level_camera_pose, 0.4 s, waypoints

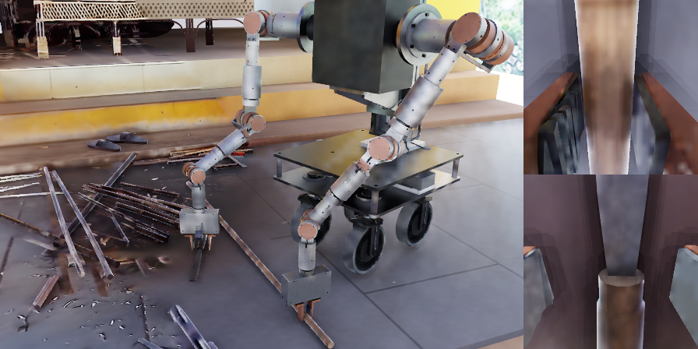R -231 917 1723, 1 100 0, -100 1 1, 55. L 132 928 1302, 0 100 0, 91 0 40, 21. Base. Camera 947, 0 34 94, 100 0 0
R442729681501600500400501501055 L533732576500600500591500540021 B500500500

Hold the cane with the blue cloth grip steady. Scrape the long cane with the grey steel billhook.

R442732681501600500400501501054 L533732576500600500591500540000
